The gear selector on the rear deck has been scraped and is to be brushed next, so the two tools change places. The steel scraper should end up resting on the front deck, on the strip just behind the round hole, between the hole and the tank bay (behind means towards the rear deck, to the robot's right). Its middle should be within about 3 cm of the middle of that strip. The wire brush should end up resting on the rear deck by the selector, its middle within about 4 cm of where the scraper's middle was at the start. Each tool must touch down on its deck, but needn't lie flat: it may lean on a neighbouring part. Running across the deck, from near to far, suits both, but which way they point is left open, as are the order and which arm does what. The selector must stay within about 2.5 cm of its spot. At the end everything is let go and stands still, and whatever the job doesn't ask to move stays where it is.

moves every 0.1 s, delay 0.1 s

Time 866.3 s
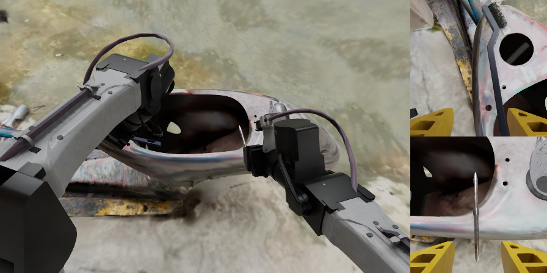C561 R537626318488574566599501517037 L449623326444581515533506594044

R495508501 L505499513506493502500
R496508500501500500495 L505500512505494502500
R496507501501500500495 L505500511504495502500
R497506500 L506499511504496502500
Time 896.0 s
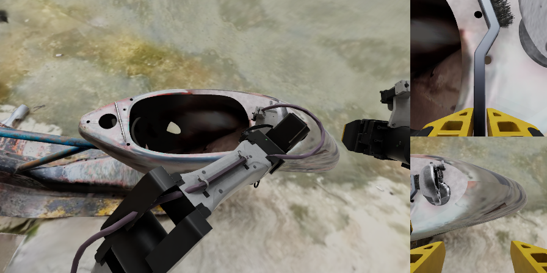C561 R586601316506577563600500490053 L540645332510579560599500484009

L492502499
L492502499
L493502499
L494502499
L495502499
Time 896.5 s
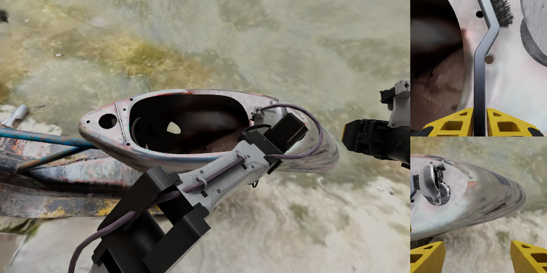C561 R586601316506577563600500490053 L540645332511579560599499483009

L495502499
L496502500
L497502500
L498502500
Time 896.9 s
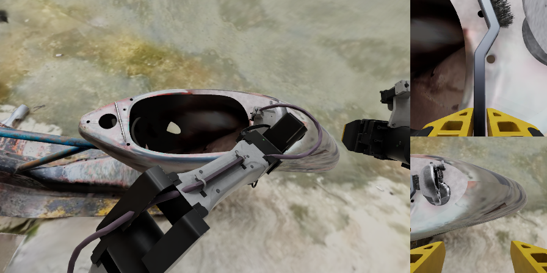C561 R586601316506577563600500490053 L539645332510579560599500483009

L498502500
L498502500
L498501500
L498501500
L498501500
L498501500
L499502500
L499502500
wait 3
L499501500500500501519
L499501500500500501519
L500500501500500500514
L505501499
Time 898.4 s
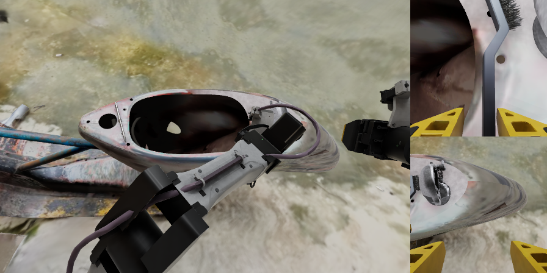C561 R586601316506577563600500490053 L537645333507579561599503485026

L507501497
L507501497
L507500497
L507498497499501497500
L507489498501501496500
L507480498502501495500
L508466499504501492500
L509451500506501490500
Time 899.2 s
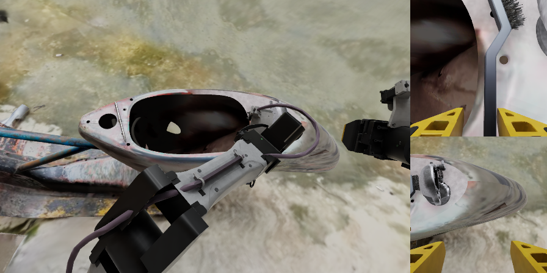C561 R586601316506577563600500490053 L537645333507579561599503485026

L511437501508501488500
L514423503510501486500
L515428504510502486500
L516432504510502486500
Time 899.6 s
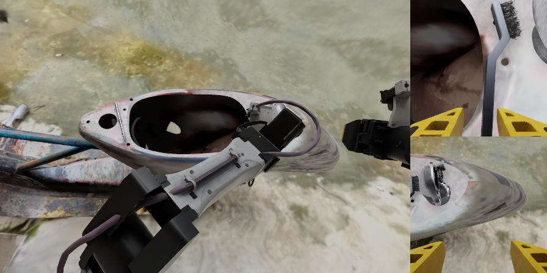C561 R586601316506577563600500490053 L536639332508578562599501485026

L515437503509501487500
L515445502509502488500
L516446502508502489500
L515449502508502489500
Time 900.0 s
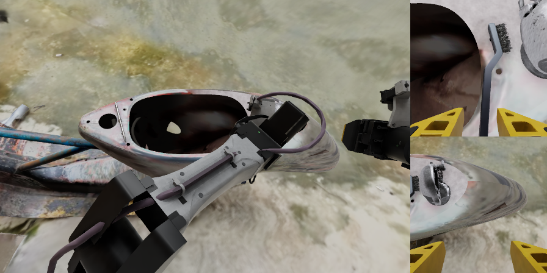C561 R586601316506577563600500490053 L536633333511576564599498485026

L515453502507502489500
L515453502507502490500
L515453502507502490500
L515453502508502490500
L516453502508502489500
L514456502507501490500
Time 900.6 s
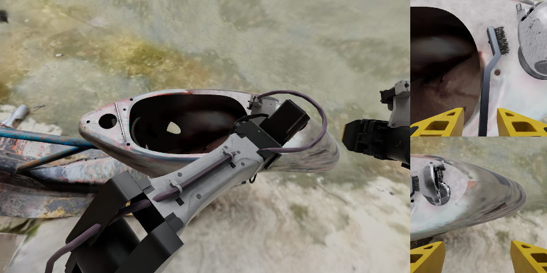C561 R586601316506577563600500490053 L536630333512575565599497485026

L511468502505501493500
L508484501503500496500
L505499499
L503505498
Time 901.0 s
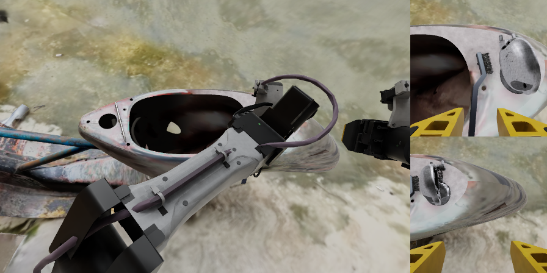C561 R586601316506577563600500490053 L538620334518570569598490484026

L503505498
L502505499
L501505499
L500505500
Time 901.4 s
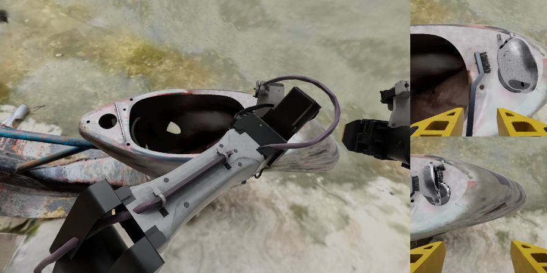C561 R586601316506577563600500490053 L539620334519570569598490484026

L500505500
L500505500
L500505500
L500505500
L499505501
L499505501
L499505500
L499504501
L499505501
L499504501
L499504500
L499503500
hold
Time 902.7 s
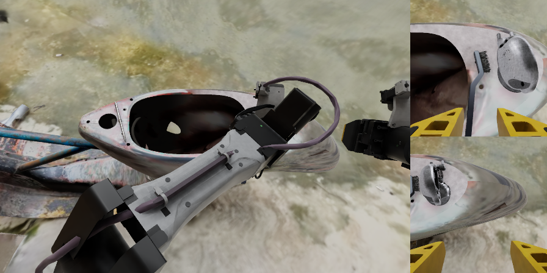C561 R586601316506577563600500490053 L539620334518570569598490484026

hold
hold
hold
hold
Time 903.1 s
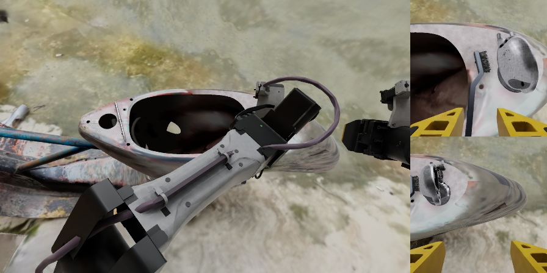C561 R586601316506577563600500490053 L539620334518570569598490484026

done
